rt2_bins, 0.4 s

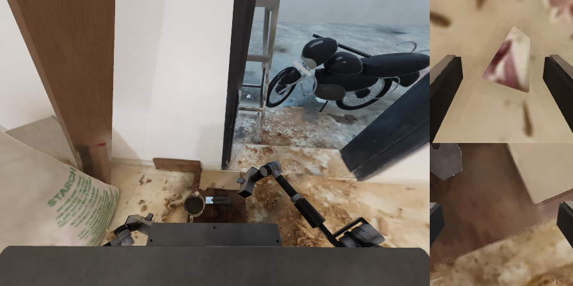R 506 -163 140, 12 23 -97, 91 -42 1, 60. L 340 376 9, 30 -11 -95, -35 -94 0, 42. Base. Camera 145 1 1020, 63 0 -77, 0 -100 0

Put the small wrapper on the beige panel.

0 128 128 128 128 128 128 69 129 127 128 128 128 127 125 128 128 129
